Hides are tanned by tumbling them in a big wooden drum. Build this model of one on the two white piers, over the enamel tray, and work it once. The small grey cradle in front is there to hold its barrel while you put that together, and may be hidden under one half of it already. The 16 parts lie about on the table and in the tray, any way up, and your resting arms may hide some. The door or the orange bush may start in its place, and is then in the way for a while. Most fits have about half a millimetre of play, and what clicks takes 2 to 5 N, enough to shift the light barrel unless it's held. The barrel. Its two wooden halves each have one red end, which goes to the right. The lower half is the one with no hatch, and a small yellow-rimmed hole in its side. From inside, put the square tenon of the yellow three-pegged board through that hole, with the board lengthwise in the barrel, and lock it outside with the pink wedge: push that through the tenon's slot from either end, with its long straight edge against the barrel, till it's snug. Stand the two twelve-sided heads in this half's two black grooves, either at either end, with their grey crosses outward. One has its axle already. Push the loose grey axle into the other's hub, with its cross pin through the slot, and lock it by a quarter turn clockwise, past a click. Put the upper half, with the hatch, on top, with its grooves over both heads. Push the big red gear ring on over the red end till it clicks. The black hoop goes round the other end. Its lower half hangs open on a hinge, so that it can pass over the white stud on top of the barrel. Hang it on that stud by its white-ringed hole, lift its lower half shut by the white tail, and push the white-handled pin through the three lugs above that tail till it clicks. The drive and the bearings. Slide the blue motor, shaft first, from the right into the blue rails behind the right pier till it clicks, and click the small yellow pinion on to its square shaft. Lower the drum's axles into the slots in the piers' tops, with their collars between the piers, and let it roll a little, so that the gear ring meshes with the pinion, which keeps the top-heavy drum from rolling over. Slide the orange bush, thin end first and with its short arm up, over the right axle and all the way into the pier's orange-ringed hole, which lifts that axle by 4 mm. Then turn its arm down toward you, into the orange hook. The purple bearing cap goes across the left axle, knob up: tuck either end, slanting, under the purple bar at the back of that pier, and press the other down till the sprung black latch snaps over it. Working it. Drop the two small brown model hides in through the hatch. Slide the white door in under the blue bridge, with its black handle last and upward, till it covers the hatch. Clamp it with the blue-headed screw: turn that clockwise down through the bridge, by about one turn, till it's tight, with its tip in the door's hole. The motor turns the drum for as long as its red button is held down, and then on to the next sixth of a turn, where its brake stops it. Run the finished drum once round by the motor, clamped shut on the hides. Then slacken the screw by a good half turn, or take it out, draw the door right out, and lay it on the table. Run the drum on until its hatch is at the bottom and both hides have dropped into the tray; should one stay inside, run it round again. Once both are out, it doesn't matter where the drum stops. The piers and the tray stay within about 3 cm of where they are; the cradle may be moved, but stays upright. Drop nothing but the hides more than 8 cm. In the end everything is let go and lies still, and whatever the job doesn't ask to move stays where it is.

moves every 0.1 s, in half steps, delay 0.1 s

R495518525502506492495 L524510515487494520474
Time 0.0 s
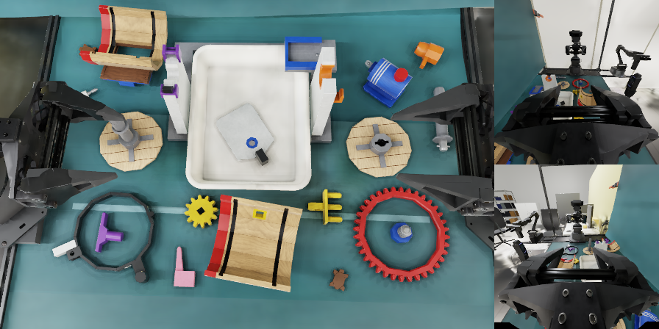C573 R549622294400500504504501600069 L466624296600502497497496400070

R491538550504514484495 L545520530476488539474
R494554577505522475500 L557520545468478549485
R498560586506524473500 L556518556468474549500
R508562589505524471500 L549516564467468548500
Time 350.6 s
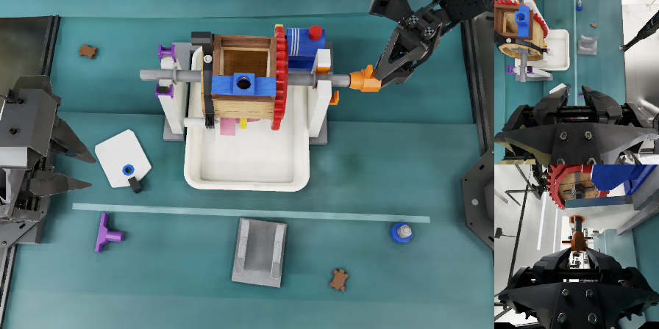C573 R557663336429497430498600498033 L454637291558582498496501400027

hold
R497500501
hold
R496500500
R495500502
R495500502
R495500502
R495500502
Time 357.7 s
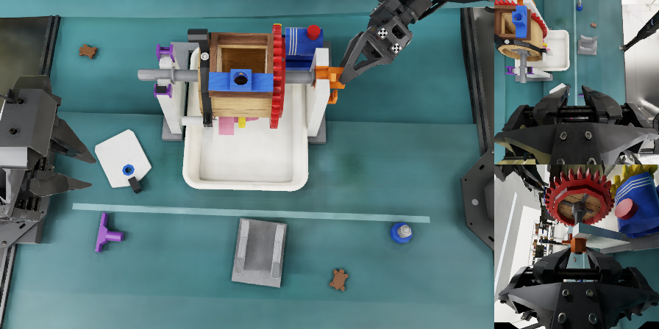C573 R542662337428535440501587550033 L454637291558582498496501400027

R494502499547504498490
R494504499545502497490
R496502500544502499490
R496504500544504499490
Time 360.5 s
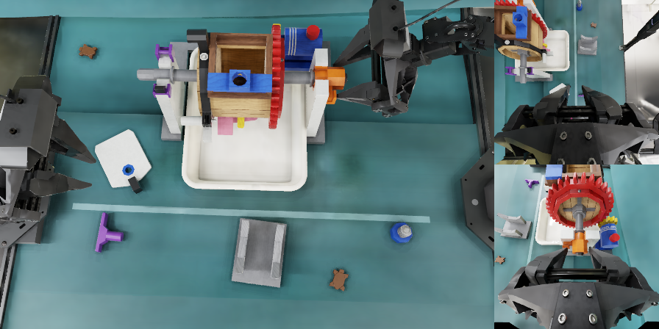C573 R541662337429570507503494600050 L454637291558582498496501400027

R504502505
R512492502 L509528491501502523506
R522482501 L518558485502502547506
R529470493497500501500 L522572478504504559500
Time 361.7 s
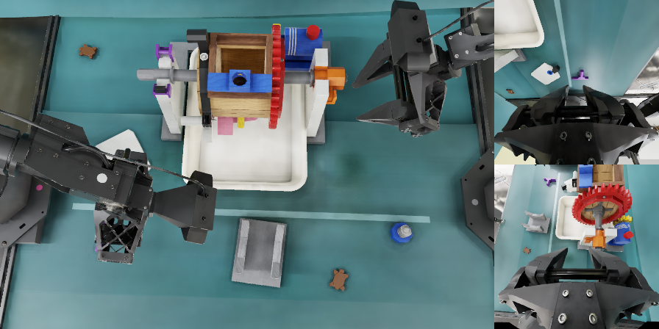C573 R547653320434575497497501600050 L457671283474596504492502400032

R520470385497488480500 L484566475501502560500
R530470400502494483500 L474566481501502548500
R537470413506498485500 L464566487500502537500
R539466430508502490500 L475536491498502520500
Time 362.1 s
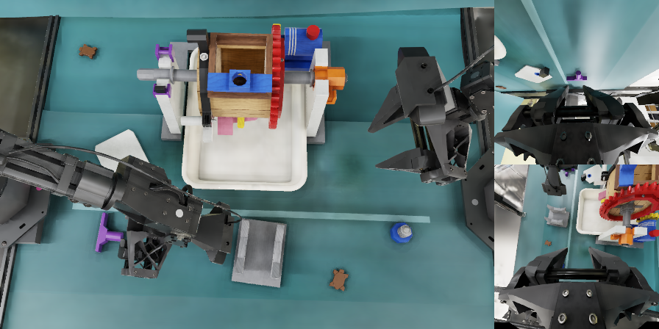C573 R551647301443582493494504600050 L453685280443582506491501400032

R540462440510506494500 L487510495498500508500
R539458455509512500500 L493494496
R536454463509514505500 L495490497
R522470480507510504500 L495488497
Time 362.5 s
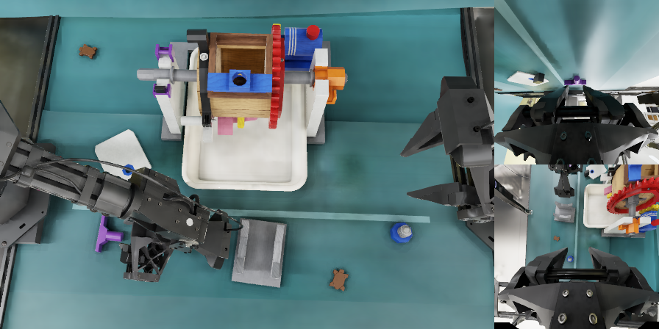C573 R559640290444583499501501600050 L452689279438578507490501400032

R506486494505504503500 L496488500
R496498503 L496488500
R494502503 L496490498
R495502502 L498494499
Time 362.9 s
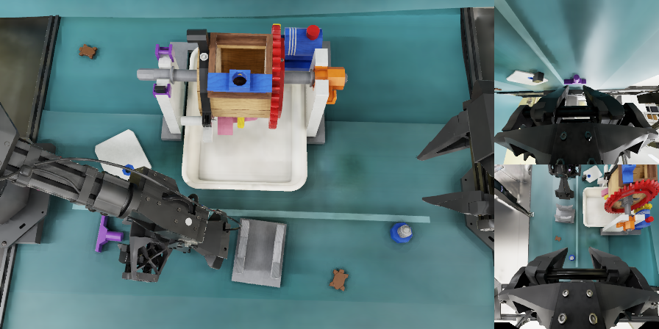C573 R561637288442582502503499600050 L451689279438578506491500400032

R493502501
R494504499
R496502500
hold
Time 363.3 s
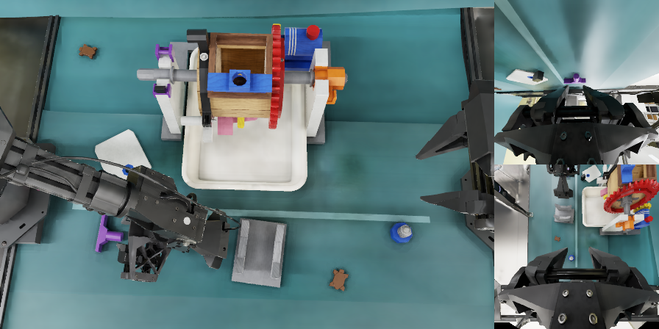C573 R561637288443582503504499600050 L451688279438578506491500400032

hold
hold
L490514501
L481524501500502500500
L478530499
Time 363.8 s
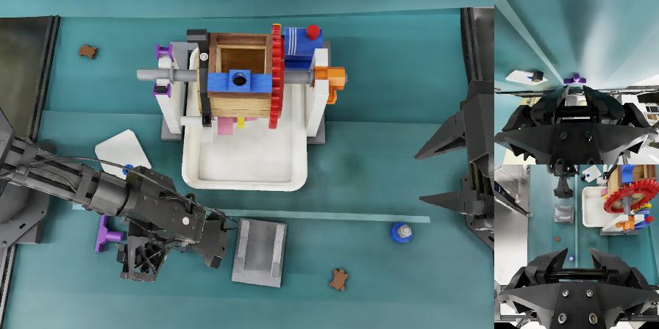C573 R561637288443582503504499600050 L450689279438578506490500400032

L480526498
L487520499
L488518500
L487518502
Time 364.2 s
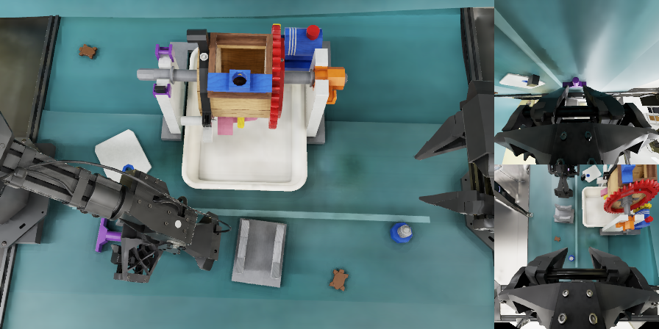C573 R561637288443582503504499600050 L447693279439579506490500401032

L486520501
L487520499
L487520499
L488518500
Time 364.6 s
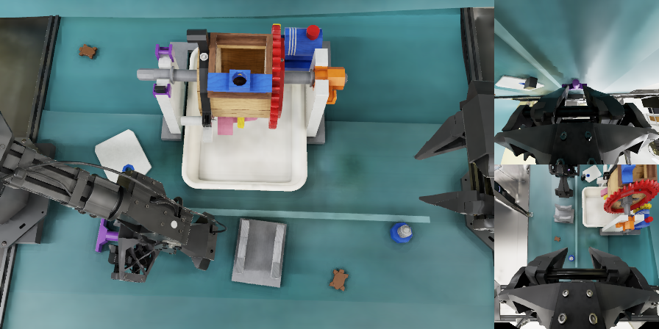C573 R561637288443582503504499600050 L446695279439579506490500401032

L491514500
L493512501
L495508502
L495508502
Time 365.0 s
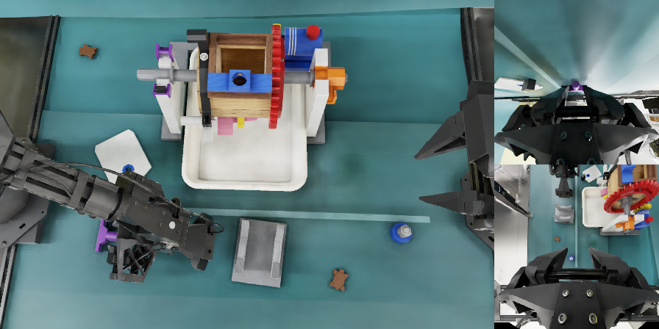C573 R561637288443582503504499600050 L445696279439579506490500401032

L496508500
L496508500
L497506501
hold
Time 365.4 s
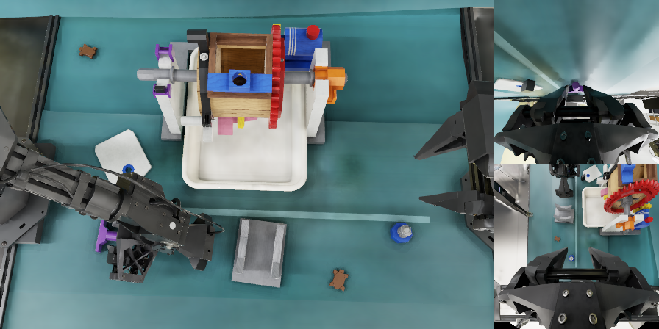C573 R561637288443582503504499600050 L444696279438579506490500401032

L500502500500500500474
L500500500500500500474
L500500500500500500486
L500500500500500500492
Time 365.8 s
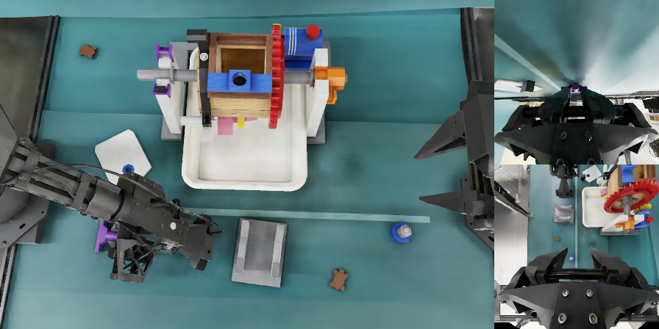C573 R561637288443582503504499600050 L444697279438578506490500401015

L500500500500500500492
L500500500500500500492
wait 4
L503472499
L504442500498498499490
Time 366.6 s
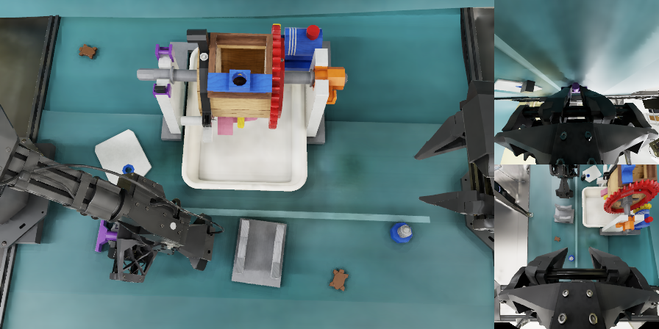C573 R561637288443582503504499600050 L444696279438578506490500401015

L535406503482488488490
L567386507466474474490
L583374519458466465490
L584368530455466461490
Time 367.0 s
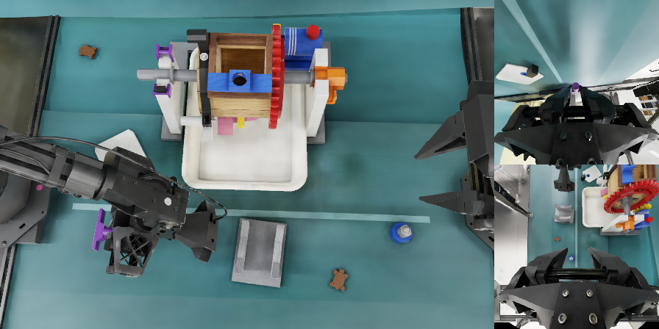C573 R561637288443582503504499600050 L449682279443582492496488401015

L575362534460472457490
L566360538461474455490
L554356543465478451490
L545352547469482449490
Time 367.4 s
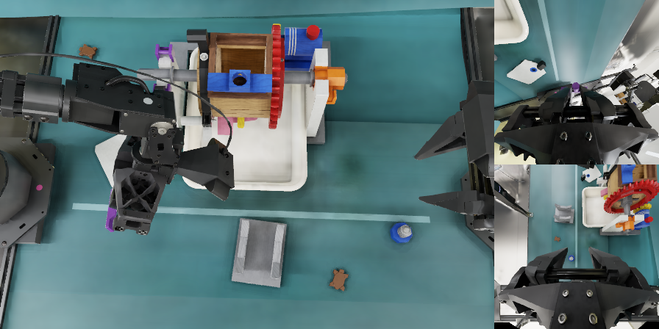C573 R561637288443582503504499600050 L460660285465586463506463407015

L535356549474484444490
L527360551474486440490
L533410557478486436490
L542458564482484433490
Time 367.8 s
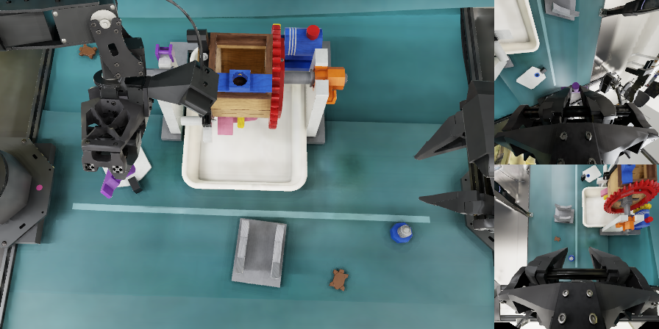C573 R561637288443582503504499600050 L464638293496585447499447415015

L546494574488480434490
L544510581493476434490
L536514593503470437490
L530514603509464439490
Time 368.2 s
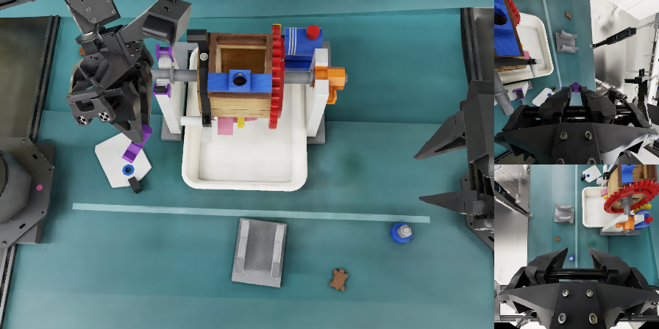C573 R561637288443582503504499600050 L471638305533575443485445418015

L518512608517462445490
L509512612522460453490
L496514610524460461490
L488516608525462468490
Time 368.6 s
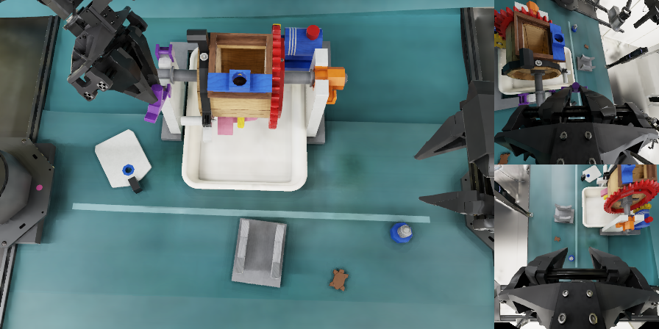C573 R561637288443582503504499600050 L473642323565565461486459410015

L491524586517472477490
L495534568509482487490
L499524538501490494490
L502508522499494497490
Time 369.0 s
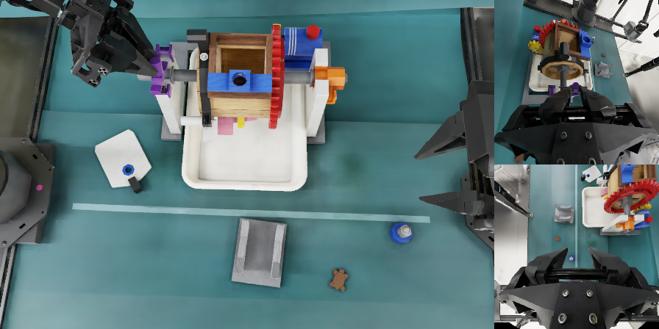C573 R561637288443582503504499600050 L471647336576560477494470405015

L504498514
L503496511
L503496511
L503496511
L503496511
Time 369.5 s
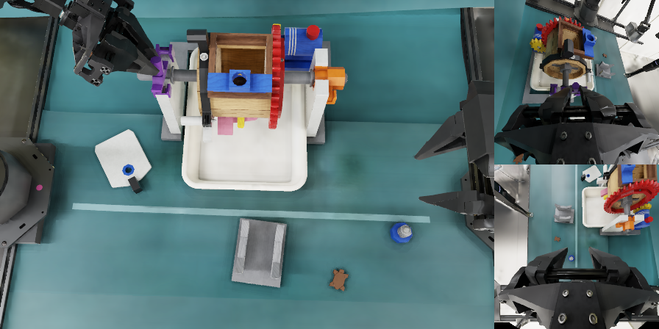C573 R561637288443582503504499600050 L471648337577560477495469405015

L501496510
L502496505
L503494504
L503494504
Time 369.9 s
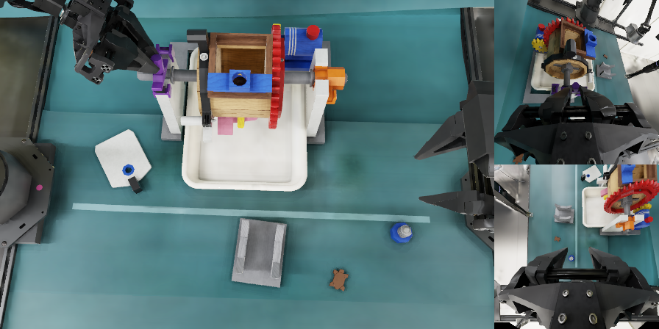C573 R561637288443582503504499600050 L471649337577560478496469405015

L501496503
hold
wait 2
L502500505
L503500511
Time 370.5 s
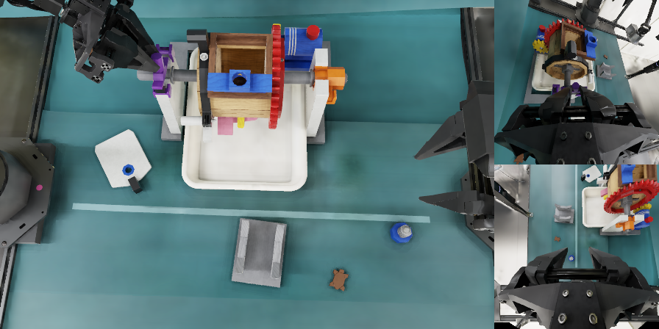C573 R561637288443582503504499600050 L471648338577559478496470405015

L501500510
L500500504
L500500504
L498502504
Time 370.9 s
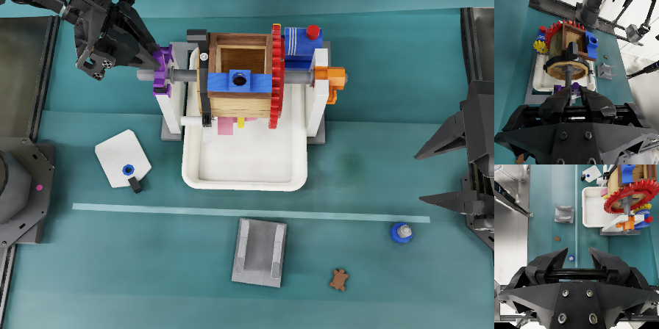C573 R561637288443582503504499600050 L472648339577559477496469405015

L500500504
L500500504
L500500504
hold
hold
L499500502498498499490
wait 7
L498502504
L498502504
hold
hold
L496502503
L496502503
L496502503
L497502501
L497502501
L497502501
L496504503
L496504503
L496504503
L496504503
L496504503
L496504503
L495504502
L494506499501498503490
L494506499
L496506500
L496506500
L496506500
L496506500
L496506500
L494506499
L496506500
L496506500
L494506499
L494506499
L496506500
L494506499
L494506499
L493506496
L492506493
L494506494
L494506494
L495506493
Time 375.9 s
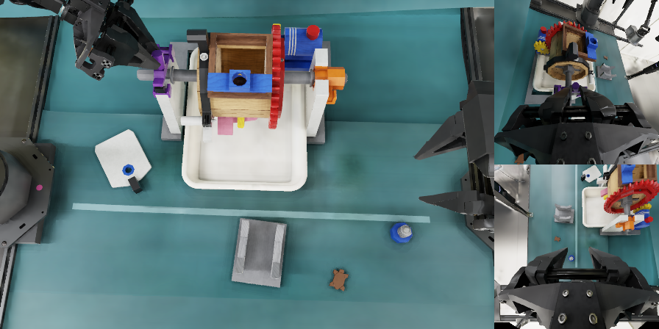C573 R561637288443582503504499600050 L472648339578559478496469405015

L495506493
L496506495
L498506492
L499506490
L499504490
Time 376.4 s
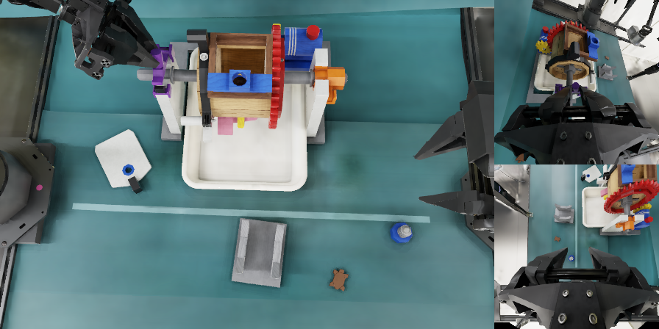C573 R561637288443582503504499600050 L471648339578559479498470405015

L500504491
L500504491
L500504491
L500504491
L499504493
L499502493
L500502496
L503498499
L504496502
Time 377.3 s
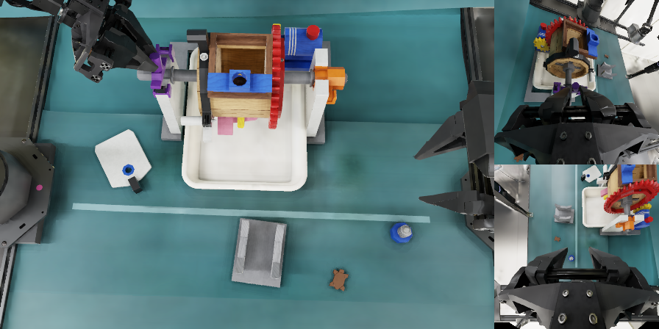C573 R561637288443582503504499600050 L471649338577560478497469405015

L502496501
L502496501
L502496501
L502496501
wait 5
L504500502
L505500503504500502490
L503498504
L504500502
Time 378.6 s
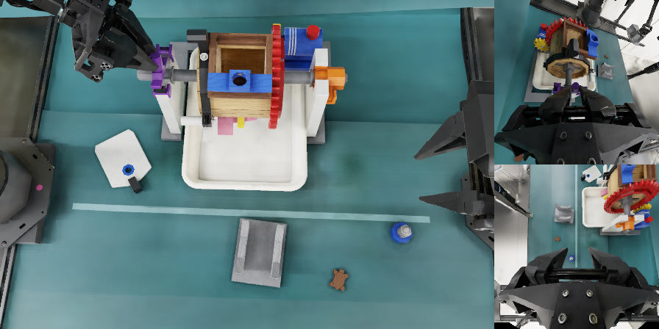C573 R561637288443582503504499600050 L471649338577560479498469405015

hold
hold
hold
hold
hold
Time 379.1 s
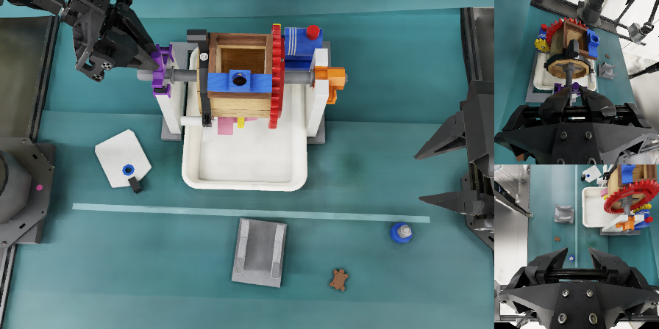C573 R561637288443582503504499600050 L471649339577560479498470405015

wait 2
L499502502
L500502504
L501502507
L500502509
L500502509
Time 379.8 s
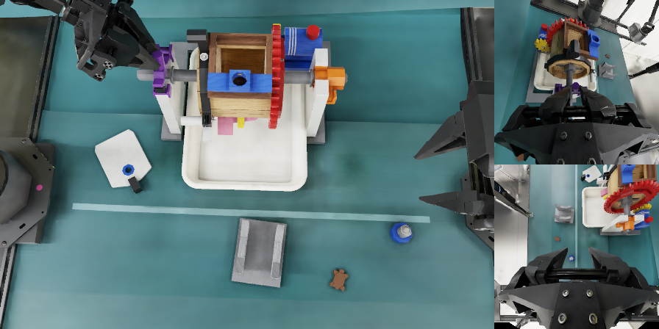C573 R561637288443582503504499600050 L471649339577561479498470405015

L499500511
L498500508
L498500508
L499500506
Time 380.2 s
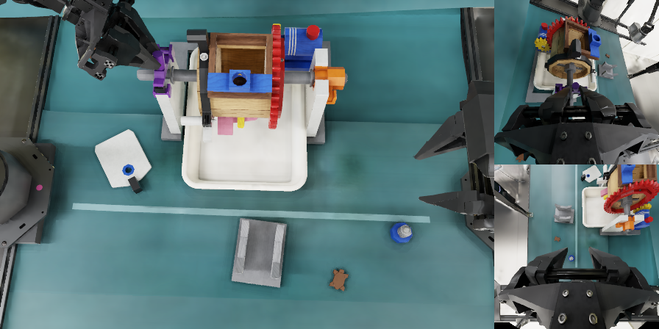C573 R561637288443582503504499600050 L471649340576561478497470405015

L499500506
L499498506
L499498506
L500498504
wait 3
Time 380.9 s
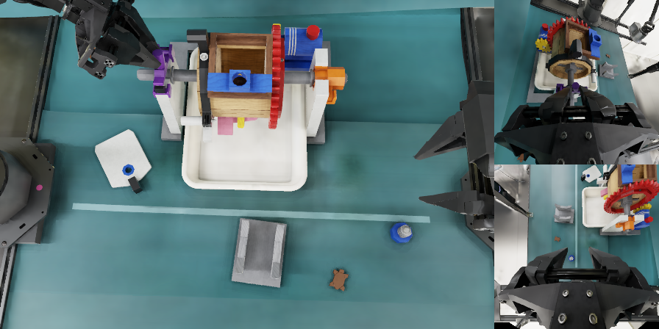C573 R561637288443582503504499600050 L471649340577561479497470405015

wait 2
L500500504
L499502506
L500502509498498499490
L500502509
L501502507503500499490
L500504504
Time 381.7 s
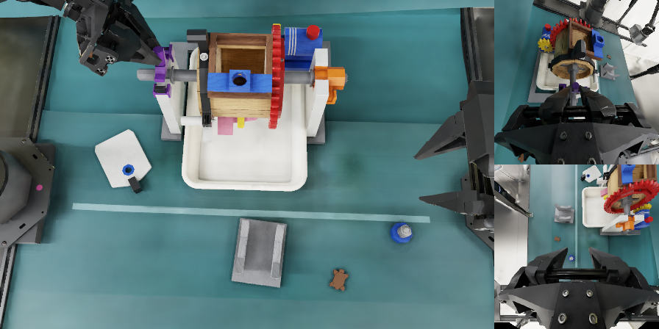C573 R561637288443582503504499600050 L471650342577560479498470405015

L498504499512500500490
L499506497521500500490
L499508493526500498490
L499510490526500498490
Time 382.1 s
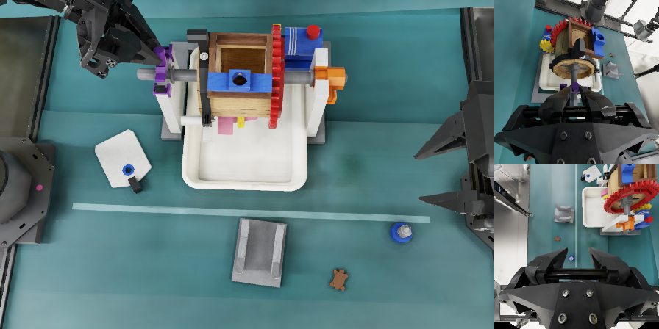C573 R561637288443582503504499600050 L472650342577561483497477403015

L499506493516498500490
L500502496507498499490
L499502497
hold
